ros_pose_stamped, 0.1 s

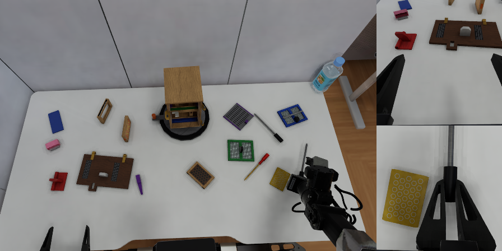R 252 -392 38, 56 -23 -79, -38 -92 0, 14. L 120 329 101, 99 2 -15, 1 -100 -4, 97. Camera 72 -12 879, 42 -1 -91, -5 -100 -1
right_pose: {position: {x: 0.2523, y: -0.3917, z: 0.0379}, orientation: {x: 0.929, y: -0.184, z: 0.315, w: 0.061}}
right_gripper: {position: 0.0138}
left_pose: {position: {x: 0.1202, y: 0.3292, z: 0.1014}, orientation: {x: -0.760, y: 0.007, z: -0.650, w: 0.017}}
left_gripper: {position: 0.0970}

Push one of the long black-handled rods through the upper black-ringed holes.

right_pose: {position: {x: 0.2540, y: -0.3922, z: 0.0399}, orientation: {x: 0.927, y: -0.183, z: 0.321, w: 0.061}}
right_gripper: {position: 0.0000}
